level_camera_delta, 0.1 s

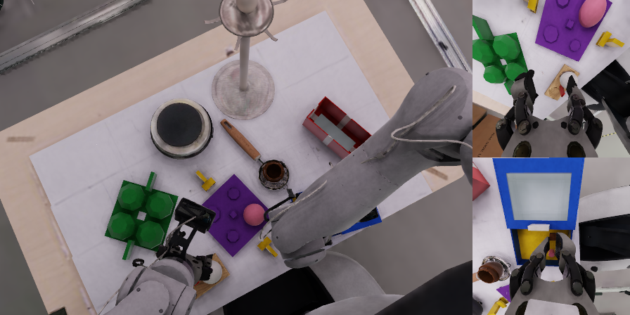R 195 1004 40, 38 92 13, 31 0 -95, 11. L -87 932 -23, 12 95 27, 92 0 -40, 59. Camera 1024, 0 98 18, 100 0 0

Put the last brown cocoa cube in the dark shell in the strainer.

R500500500500500500490 L500500500500500500501
